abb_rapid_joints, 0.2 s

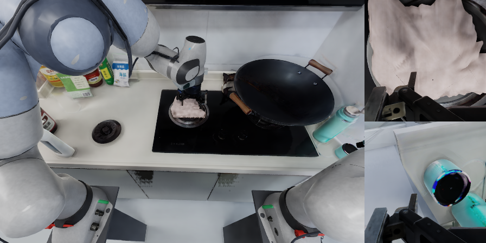R joints 32 -26 -101 -145 -11 139 -51, 225 -715 80, 21 27 -94, 11 95 30, 88. L joints -38 28 -1 -114 0 141 149, 469 -26 45, -1 1 -100, -14 -99 -1, 87. Camera -102 -3 687, 59 3 -81, 3 -100 -1
T_ROB_R: MoveAbsJ [32.2,-25.8,-101.0,-144.6,-10.9,139.0,-50.6], vmax, fine, tool0;
T_ROB_R: g_MoveTo 87.5;
T_ROB_L: MoveAbsJ [-38.2,28.2,-0.9,-113.7,0.4,141.0,148.7], vmax, fine, tool0;
T_ROB_L: g_MoveTo 87.4;

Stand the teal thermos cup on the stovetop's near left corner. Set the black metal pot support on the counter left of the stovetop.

T_ROB_R: MoveAbsJ [32.2,-25.7,-101.0,-144.6,-10.9,139.0,-50.6], vmax, fine, tool0;
T_ROB_R: g_MoveTo 88.0;
T_ROB_L: MoveAbsJ [-38.3,23.9,-1.0,-112.9,0.2,136.0,148.6], vmax, fine, tool0;
T_ROB_L: g_MoveTo 88.0;
